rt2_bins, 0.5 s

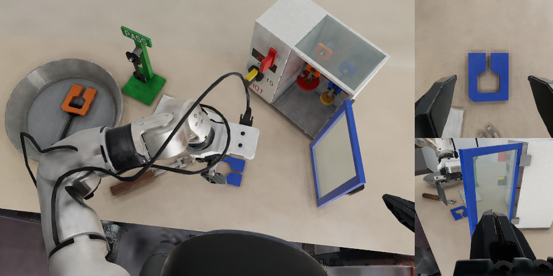R 218 -216 159, 51 86 -10, 86 -51 -1, 0. L 261 31 54, -4 -46 -89, -100 7 1, 68. Camera 72 32 681, 34 7 -94, 19 -98 0

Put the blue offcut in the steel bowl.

0 128 128 128 128 128 128 255 127 129 107 127 130 129 35
